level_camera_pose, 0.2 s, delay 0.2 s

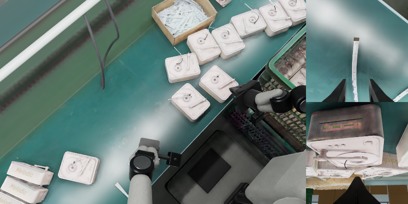R 272 896 311, -41 74 54, -80 -1 -60, 0. L -27 964 83, 1 100 0, -18 0 -98, 23. Camera 992, -1 96 29, 100 1 0
R568724328459574554420499440000 L493741271501600500482500402023

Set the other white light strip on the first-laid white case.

L493746272500600500482500402024
